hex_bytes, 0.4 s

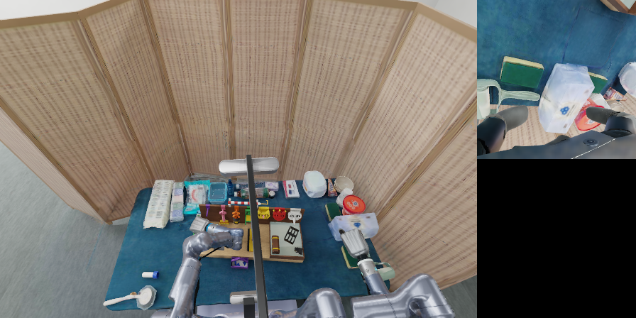R 473 1006 438, 16 90 40, -42 -30 86, 63, tips -15 87 132, -23 144 135, -28 81 85, -45 82 78, -63 85 73. L -203 1144 589, 19 86 47, -92 -1 39, 18, tips -6 94 116, 14 116 145, 16 84 79, 34 90 74, 51 88 66. Camera 1252, -2 73 69, 100 2 0

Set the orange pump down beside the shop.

8008008008008008005718008008008008008008008008008008008008008008008008018038058037F1FFF7FA8097E68007CF7EC800800800800800800800800800
